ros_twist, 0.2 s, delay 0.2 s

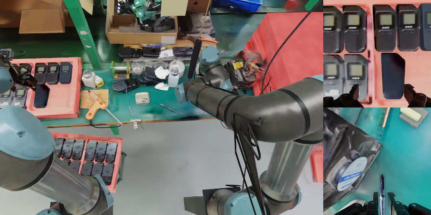R 610 -327 39, 16 -20 -97, -59 77 -26, 20. L 537 503 165, 0 0 -100, -2 -100 0, 80. Camera 69 -2 1035, 37 -8 -92, -8 -100 5

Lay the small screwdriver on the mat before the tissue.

right_twist: {linear: {x: 0.001, y: -0.002, z: -0.011}, angular: {x: 0.00, y: 0.00, z: 0.00}}
right_gripper: {position: 0.014}
left_twist: {linear: {x: 0.000, y: 0.000, z: 0.000}, angular: {x: 0.00, y: 0.00, z: 0.00}}
left_gripper: {position: 0.080}
